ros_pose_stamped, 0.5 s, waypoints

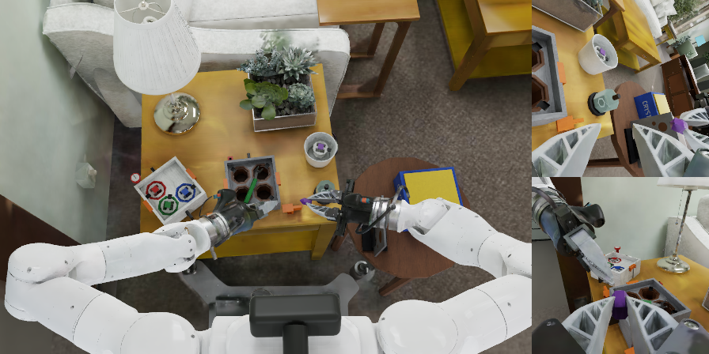R 370 -93 209, 28 93 -26, 96 -29 -1, 17. L 378 17 182, 47 -76 -45, -19 -59 78, 30. Camera -11 26 1423, 35 0 -94, -4 -100 -1
right_pose: {position: {x: 0.3695, y: -0.0932, z: 0.2086}, orientation: {x: -0.638, y: -0.472, z: -0.486, w: 0.365}}
right_gripper: {position: 0.0174}
left_pose: {position: {x: 0.3784, y: 0.0169, z: 0.1818}, orientation: {x: 0.852, y: 0.027, z: 0.263, w: 0.452}}
left_gripper: {position: 0.0300}

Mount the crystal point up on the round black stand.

right_pose: {position: {x: 0.3701, y: -0.0933, z: 0.2089}, orientation: {x: -0.637, y: -0.473, z: -0.487, w: 0.365}}
right_gripper: {position: 0.0116}
left_pose: {position: {x: 0.3598, y: -0.0205, z: 0.2118}, orientation: {x: 0.719, y: 0.100, z: 0.122, w: 0.677}}
left_gripper: {position: 0.0304}
